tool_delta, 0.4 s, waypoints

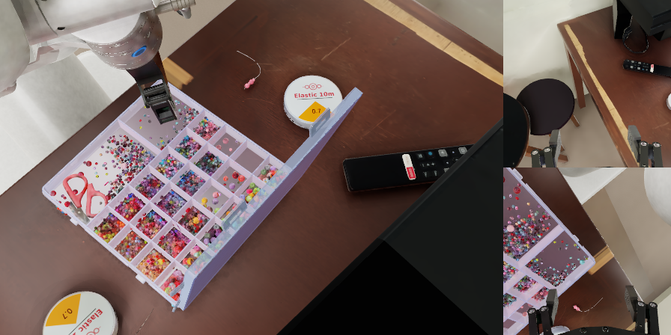R -98 472 352, 0 91 41, -29 -40 87, 71. L 233 269 611, 37 59 -72, -90 1 -44, 71. Camera 555, 0 89 46, 100 0 0

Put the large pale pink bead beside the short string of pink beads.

R536471510528516453500
